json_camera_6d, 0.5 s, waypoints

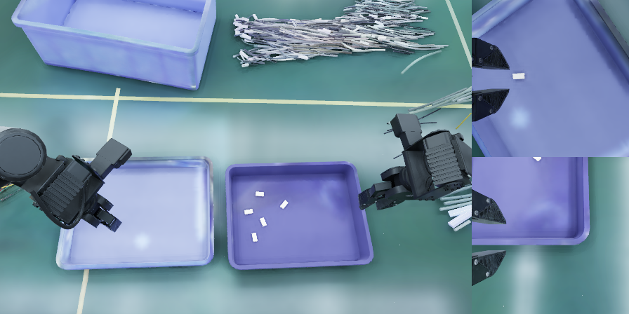R 315 106 817, -17 41 89, 98 4 17, 36. L -287 144 800, -2 41 91, 86 47 -19, 28. Camera 872, 4 -42 -91
{"right": {"position": [0.315, 0.106, 0.817], "rotation": [-0.040, -0.911, 0.411, 0.984, 0.035, 0.173], "gripper": 0.036}, "left": {"position": [-0.287, 0.144, 0.800], "rotation": [0.510, -0.782, 0.359, 0.860, 0.473, -0.192], "gripper": 0.028}}

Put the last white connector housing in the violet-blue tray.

{"right": {"position": [0.315, 0.106, 0.817], "rotation": [-0.040, -0.911, 0.411, 0.984, 0.035, 0.174], "gripper": 0.036}, "left": {"position": [-0.296, 0.154, 0.816], "rotation": [0.472, -0.793, 0.386, 0.881, 0.444, -0.164], "gripper": 0.027}}
